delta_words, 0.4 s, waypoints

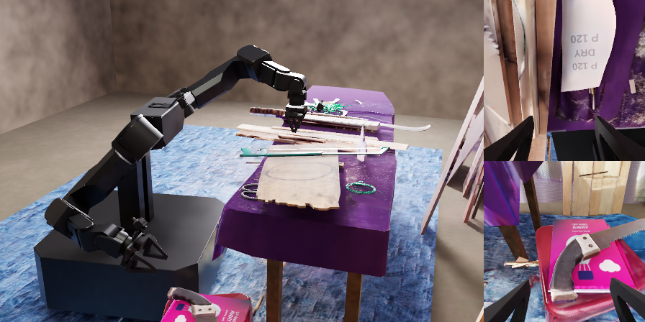R -238 804 1354, 90 37 -24, -25 -1 -97, 74. L 204 585 1970, -1 100 -1, -29 -1 -96, 58. Base. Camera 661, 0 34 94, 100 0 0

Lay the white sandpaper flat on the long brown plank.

R right 0 open 1 L right 20 down 6 near 28 tipnear 1 ccw 2 tipright 1 open 8
